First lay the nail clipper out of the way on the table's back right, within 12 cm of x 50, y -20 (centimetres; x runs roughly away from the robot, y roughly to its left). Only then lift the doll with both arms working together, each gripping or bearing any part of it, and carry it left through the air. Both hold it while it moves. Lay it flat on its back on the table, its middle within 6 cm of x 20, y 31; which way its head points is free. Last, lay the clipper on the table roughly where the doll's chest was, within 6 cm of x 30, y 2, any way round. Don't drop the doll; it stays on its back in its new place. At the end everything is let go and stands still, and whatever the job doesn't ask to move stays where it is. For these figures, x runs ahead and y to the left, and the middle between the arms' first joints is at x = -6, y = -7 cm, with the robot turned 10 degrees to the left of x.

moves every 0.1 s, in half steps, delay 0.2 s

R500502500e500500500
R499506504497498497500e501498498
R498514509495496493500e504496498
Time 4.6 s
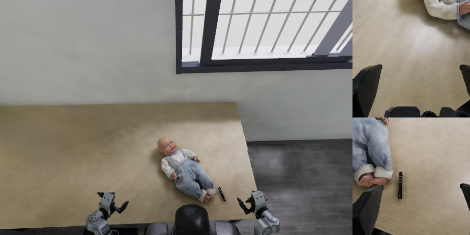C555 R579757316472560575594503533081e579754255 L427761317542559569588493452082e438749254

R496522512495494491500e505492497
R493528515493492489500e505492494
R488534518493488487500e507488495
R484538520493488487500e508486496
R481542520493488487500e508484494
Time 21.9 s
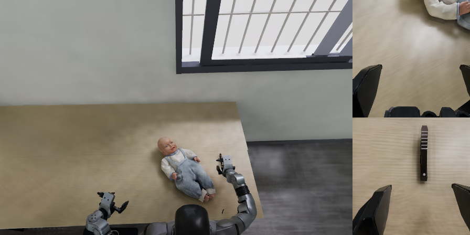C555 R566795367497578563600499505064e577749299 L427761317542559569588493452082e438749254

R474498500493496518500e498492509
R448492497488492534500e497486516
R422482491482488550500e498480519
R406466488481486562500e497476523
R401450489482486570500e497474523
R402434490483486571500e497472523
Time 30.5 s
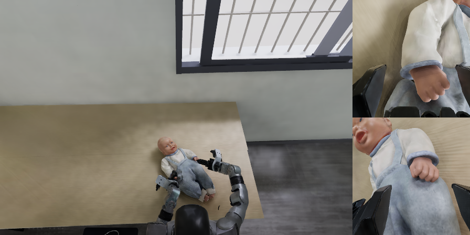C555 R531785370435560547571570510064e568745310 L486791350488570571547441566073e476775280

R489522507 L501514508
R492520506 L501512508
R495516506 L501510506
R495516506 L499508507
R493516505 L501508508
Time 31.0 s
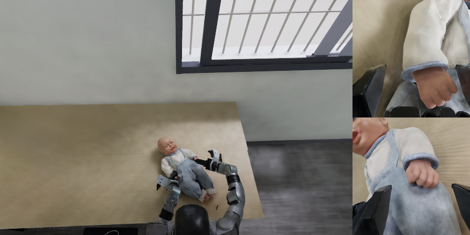C555 R529788372435559547571570510064e565745311 L487793351488570570547442566073e476775280

R491514505 L501508508
R493512505 L501508506
R495512503 L503506505
R495512503 L503506505
R495512503 L503506505
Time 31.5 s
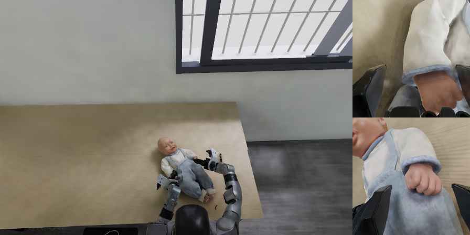C555 R526790373435560547571570510064e562745313 L486795353487570570546442567073e477775281

R497510503 L503504505
R499510502 L503504505
R497508500 L506504505
R496508502 L506504505
R496508502 L505504504
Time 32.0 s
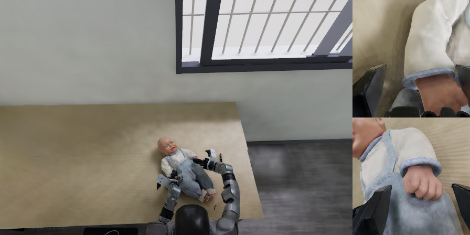C555 R526791374435560548571570510064e560745314 L486796353487570570546442567072e477775281

R496510502 L505504504
R496510502 L505504504
R496510502 L505504504
R499512502 L505504504
R497512503 L505504504
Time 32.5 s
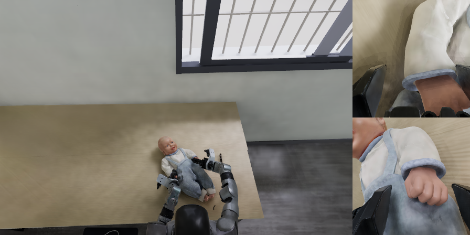C555 R524792375435559548571570510064e557744316 L486796354487570571546441567072e477775282

R499510502 L506504502
R504510498499500494460e500502500 L504504501499502502460
R505506497501500496460 L504504501499502502460
R505508497499500494460 L499508494497500503460
R500504497500498497467 L498512493495500503460
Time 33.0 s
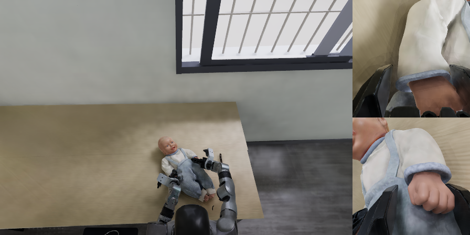C555 R524793376436559548571569510033e555743317 L487795356488568572546439565048e477774282

R501504496500498497472 L498512493496500502460
R503504497500498497473 L498510493496500502460
R501504498500498497473e499498502 L499510494496502502460
R501504498 L499508494
R501504498 L499508494
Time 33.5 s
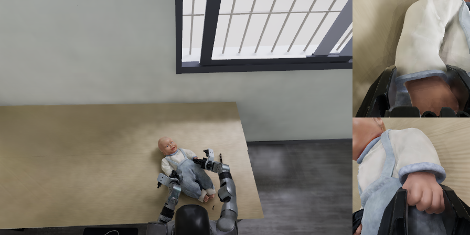C555 R523793375436559548572569510027e556744316 L487796356487568572546439565046e478774282

L501506496
L501506496
L501506496
L501506496
L501506496
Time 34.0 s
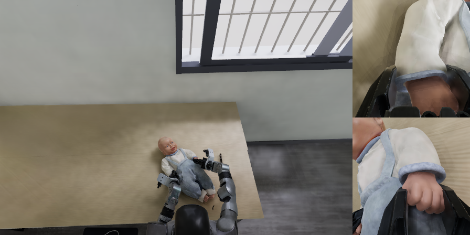C555 R523793375436560548572569511027e556744316 L487796355487568572546440565046e477774282

L501506496
L501506496
L501506496
L501506496
L501506496
L501506496
L501506496
R500490500 L501494496
R500482500 L501482496
R500472500 L503470497
R501466506 L502462501
R500454510 L504454508505500497490
R500446516507502503490 L506444512509500495490
R502438520509504505490 L505438517512500494490
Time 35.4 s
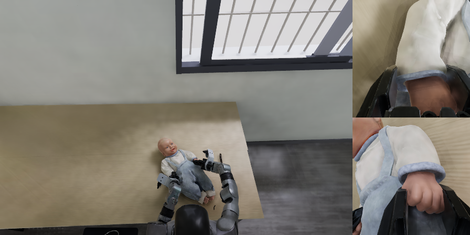C555 R523792372436564543573567508028e559745315 L487794352486574566548446570045e477774283

R502434523511504506490 L505434519515500494490
R495436525511504506490 L499436523515500494490
R490440525511504506490 L493438525515500494490e506494521
R486440527509504505490 L487440526515502494490e505494519
R484440526509504505490 L484442526515500494490
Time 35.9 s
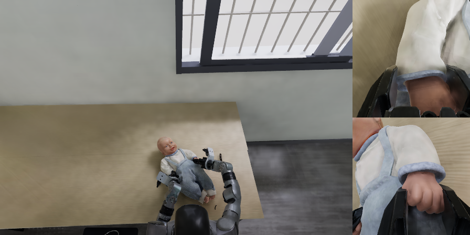C555 R522785372436564543573567508028e561744314 L485788353486574566548447570045e477774286

R480450528511506506490 L481450526515502494490
R474458528511506506490 L477458528515502494490
R470462530511506506490 L473462530515502494490
R472462531511506506490 L475464531516502493490
R472464531511506506490 L475464531516502493490
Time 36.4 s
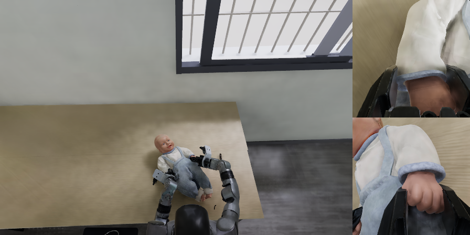C555 R517783374437564544574567508028e559743315 L480785354486574565549448570045e475773288

R475464531511506506490 L478464531516502493490
R475464531511506506490 L476464529516502493490e491494514
R473466530511506506490 L476466527516502493490e491494514
R470466530511506506490 L473466527515502494490
R470464530512508504490 L473464530515502494490
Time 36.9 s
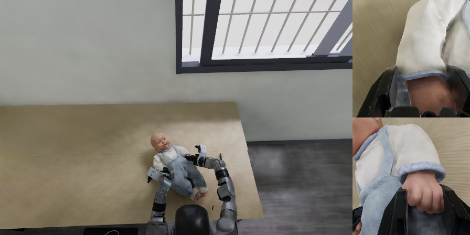C555 R511783375437564544574567507028e554743317 L474785356487574566550447569045e471772289

R472464531512508504490 L473466530515502494490
R470464530512506504490 L474466528516502493490
R477464528511506506490 L480464528518502494490
R477464525511506506490 L480464525515502494490
R474464525511506506490 L475464524515502494490
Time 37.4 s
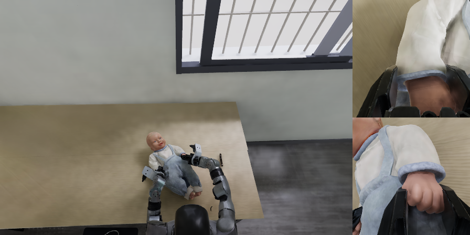C555 R504783377439565545574567506028e549742318 L467785358488574566551447568045e467772290

R470464524511506506490 L471464523515502494490
R468464523511506506490 L471464523517502495490
R468464523511506506490 L471464523518502494490
R468464523511506506490 L470464524518502494490
R475464524511506506490 L477464522515502494490
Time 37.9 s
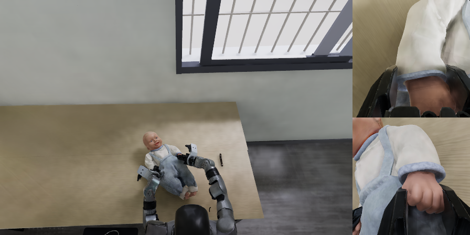C555 R498783377439565546575566505028e545742318 L460785359489574566551447568045e463770290

R475464521511506506490 L479464519515502494490
R472464519511506506490 L476464517515502494490
R468462518512506507490 L470462517518502494490
R466462516512506507490 L469462516518502494490
R466464516512506507490 L469462516517502495490
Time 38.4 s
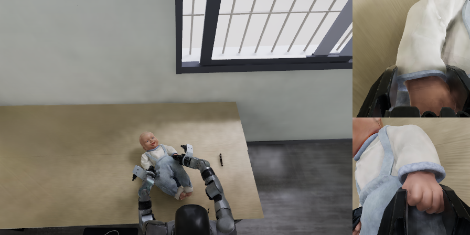C555 R491783376440565547575566504028e540742318 L453785358491575566552447567045e458769289

R467466515509508508490 L469462516517502495490e492492509
R476466517509506508490 L476464517515502494490e501496511
R476464514509506508490 L476464514517502495490
R471462513511506509490 L471460513518502497490
R467462509511506509490 L468460510518502497490
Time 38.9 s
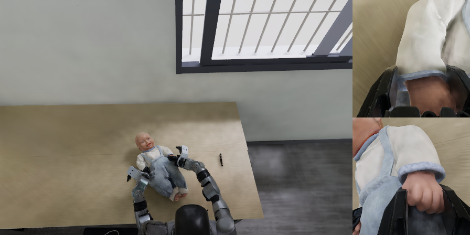C555 R485783375441565548575565504028e537743317 L447786357492575566553447566045e456768288

R468464508509508508490 L468462510517502495490
R468466508509508508490 L470462509517502495490e494494508
R467464506509506508490 L468462508517502495490e497494510
R476464511511506509490 L476462511517500495490
R477464509511506509490 L476460511517502498490
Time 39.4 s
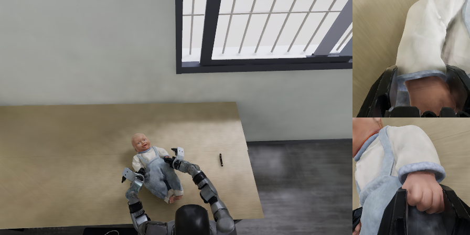C555 R479783372442565549576565502028e534745316 L441786355494575566553447566045e453767287

R474464507511506509490 L475460508517500498490
R469464503511506509490 L471460504518500497490
R469466500509506508490 L470462502517502495490e493494505
R469464500509506508490 L470462502517502495490e495494509
R469464500512506507490 L470462502517502495490
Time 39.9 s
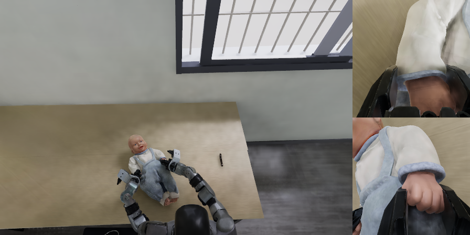C555 R473782368443565550576565501028e532747314 L435786352495575566554447565045e451766286

R478466505511506509490 L479462506517500498490
R478466505511506509490 L479462506518500497490
R476466501511504509490 L477462502518500497490
R474466497509506508490 L474462497518502497490e492492504
R471466494511506509490 L474462497518502497490e492492506
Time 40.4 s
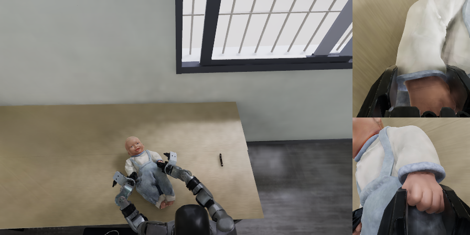C555 R469782364443565551576565500028e529749311 L430786348496575566555447564045e450766286

R474466494511506509490 L471462497517502498490
R474468494511506509490 L473462499517502498490
R479466501509504508490 L481462505517500498490
R480470502511506506490 L480464502517500498490
R477472497509506508490 L477466499517500498490
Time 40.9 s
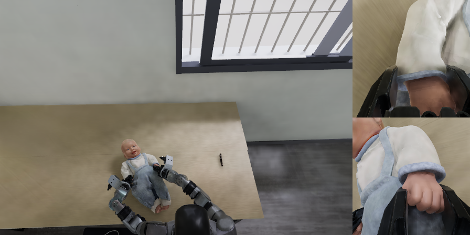C555 R465782360444565552575566500028e527751309 L426785344497575566556446563045e448765284

R477474494509506508490 L473466496517500498490
R478474495511506506490 L473468496517500498490
R483474499511506506490 L477466499517500498490
R484482500509506508490 L477472502517500501490
R486490501509506508490 L479480504517500501490
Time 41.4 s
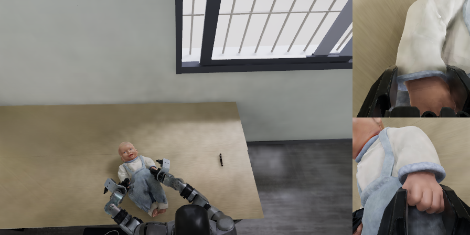C555 R460782356445565552576565500028e524752306 L422786340499575566555446563045e446763281

R485494503509506508490 L479482504517500501490
R488500506509506508490 L481488508516500500490
R491504511509506508490 L486492511517500501490e490492481
R494502513509506508490 L487490516517500501490e490492481
R496504517509506508490 L489490520516500503490
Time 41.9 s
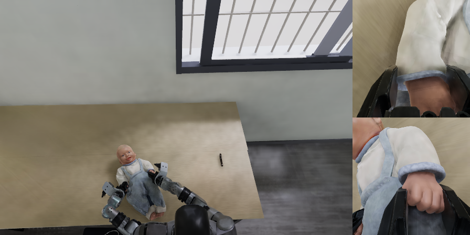C555 R458787353445565553576565499028e522753304 L420791337500575566555445563044e445763278

R499504520509506508490 L492492522516500503490
R500504518508506506490 L492492522516500503490
R499504520509506505490 L492492522517500501490
R502512517507506503490 L493500518516498500490
R503510515507504503490 L496500515513498500490
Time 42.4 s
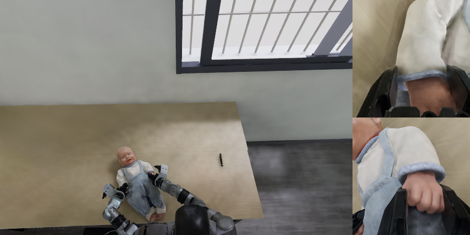C555 R457791353444563554575567499028e521753303 L419795338499574568556445561045e444763276

R506510512 L498500512510500500490
R506510508 L501504508507500498490
R506508508501502498540 L501502506505500497520
R508508506501502498540 L499500504504498498520
R505504504501502498533 L500498503504498498515
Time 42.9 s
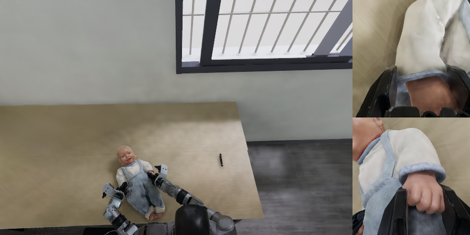C555 R458794355445561557574568499044e519751303 L418796339498571571556442559055e444763275

R494492501503500503513 L504492508507500498500
R493492499 L504490508506500499500
R494494498 L504492508
R494494498 L502492507
R494494498 L503494505
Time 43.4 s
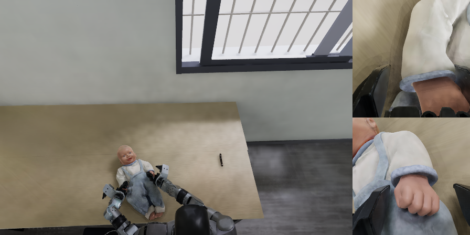C555 R458794355445561557574567498067e520752303 L418797339497571571556443560063e444763275

R504488495 L493488502504502498515
R513482490 L483482499504502498515
R508480491 L484482500504502498508
R506474489 L479472501
R513478487 L473466499506496502500
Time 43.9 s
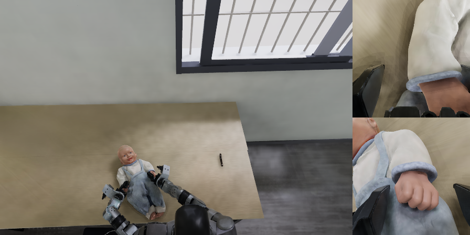C555 R460792354445561558573568499067e523756302 L418797338501572570556442559077e443762275

R517476485 L467460496506496502500
R514474486 L467464496505496504500
R514474486 L471462497506496502500
R517476485 L473460499506496502500
R518476484 L470456499506496502500
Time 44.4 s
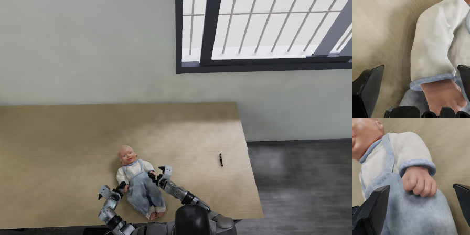C555 R464788352445560558574567500067e528760300 L414793336501572569556442559077e440759275

R513482487 L474464500506496502500
R513482487 L477466499507496501500
R516484487 L477464499507496503500e483476489
R512490492 L479468501507496503500e486478489
R505494494 L485474509509498502500
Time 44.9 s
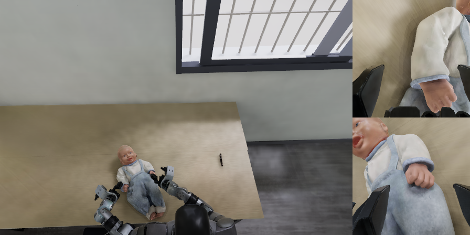C555 R467783349445560558574567500067e531762299 L411789333500572569556443560077e438756274

L490478512509498502500
L487478510507496503500
R501504498 L487480510507496503500
R501504498 L487480510507496503500
R503504500 L491484508506498502500
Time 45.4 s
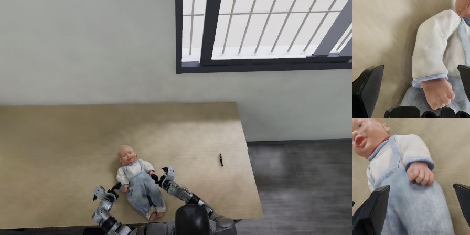C555 R467783349445560558574568501067e532763299 L410787334500572570556442559077e437755273

L493488505
L497492503
L499496502
hold
hold
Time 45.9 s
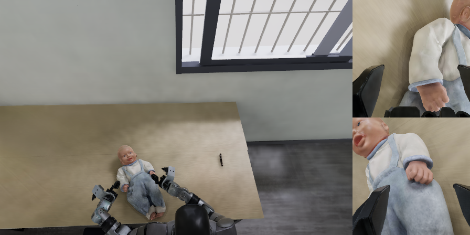C555 R468783349445560558574567500067e534763299 L409786335499570572556441558077e437754273

hold
R529512518503500493500e516502505
R599534555510502475500e553506514
R660546579517504460500e583504518
R649530567517502463500e577500513
R576508533511500480500e539498506
R520496511504498495500
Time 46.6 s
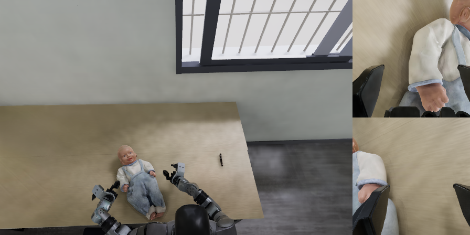C555 R491791360460566563586551501067e542763301 L409786335499570571556441558077e437754273

R502494504
R500494503
R501494506
R501494506
R501496506
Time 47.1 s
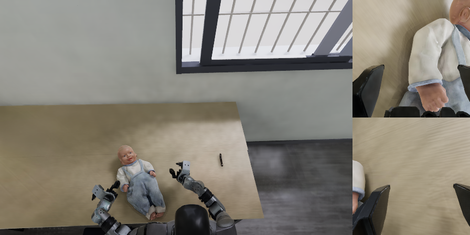C555 R494791360461567563587549503067e546763301 L409786335499570571556441558077e437754273

hold
hold
hold
hold
R512502504503500497500e506500499
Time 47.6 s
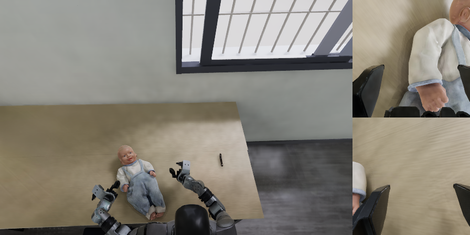C555 R494791361461566564587549503067e547763302 L409786335499570571556441558077e437754273

R540510517505500491500e520498501
R579520533510500482500e539494503
R623530546513502472500e557488505
R656530549511500465500e571482504
R680524546509500461500e577474501
R694516534504502460500e579468498
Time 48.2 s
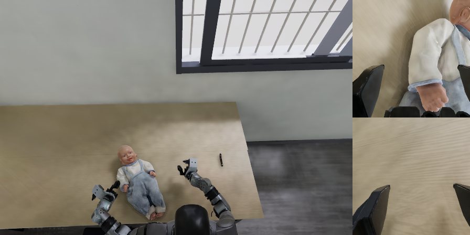C555 R518795370473567569595532506067e557760302 L409786335499570571556441558077e437754273

R697502524502502460500e576462492
R689492509498504465500e569460489
R668486500494506469500e557462487
R634482493495506478500e544466490
R589488492496504486500e528478491
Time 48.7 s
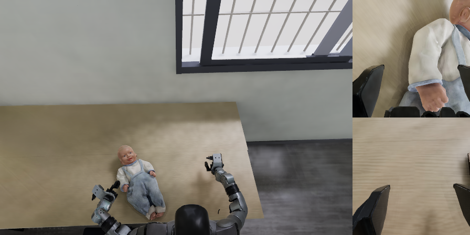C555 R556795374492571570600506505067e571753301 L409786335499570571556441558077e437754273

R547490497498504493500e514488496
R521498496
R514500499
R514496501
R514496501
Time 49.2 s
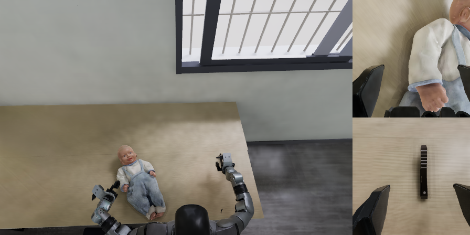C555 R566794373497573568600501504067e575750300 L409786335499570571556441558077e437754273

R512496502
R509496502
R507498501
R504498501
hold
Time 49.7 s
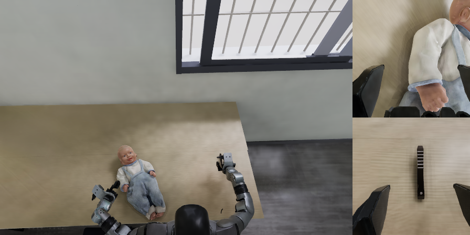C555 R567793373498573568600500503067e575750300 L409786335499570571556441558077e437754273

hold
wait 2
R501510506501500498483
R501522511500498500483
R499528514501498498490
R496534512
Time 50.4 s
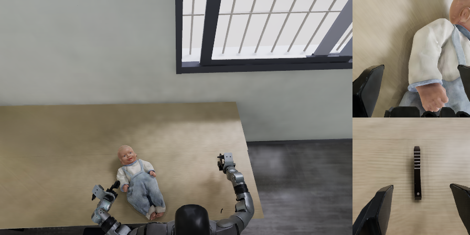C555 R568794374499572569600500502052e574750301 L409786335499570571556441558077e437754273

R496534512
R497532510
R497532507
R495534503
R495526503
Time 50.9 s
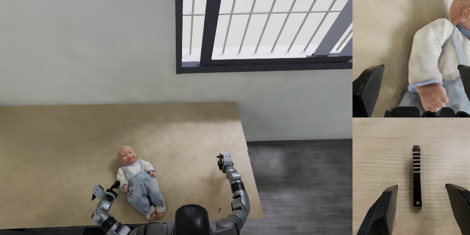C555 R568801377499572569600500501050e570751304 L409786335499570571556441558077e437754273

R495524503
R493524502
R492520501
R494512501500496500460
R493506499500496500460
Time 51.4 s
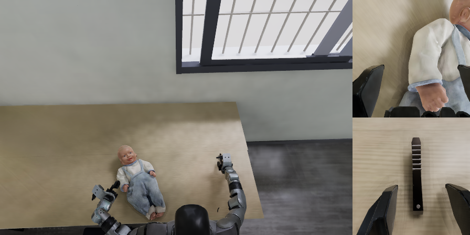C555 R568805377500572569600500501050e568752306 L409786335499570571556441558077e437754273

R490504500500496500464
R490504500500496500483
R490506497498496499487
R491504498498496499487
R494504498497498500487
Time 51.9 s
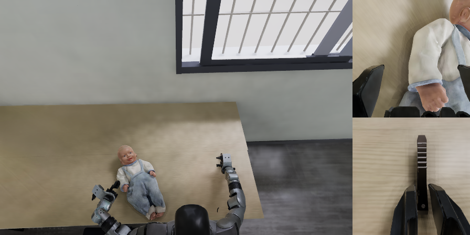C555 R568805378499572570600499502014e567752306 L409786335499570571556441558077e437754273

R494494495
R491482495
R490476497
R494466501
R494462501
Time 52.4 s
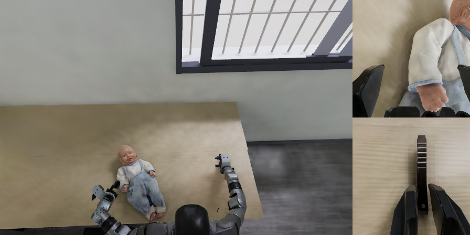C555 R566804377498574568600499504014e568752305 L409786335499570571556441558077e437754273

R493460499
R493466502
R497476503
R503486503
R506488505
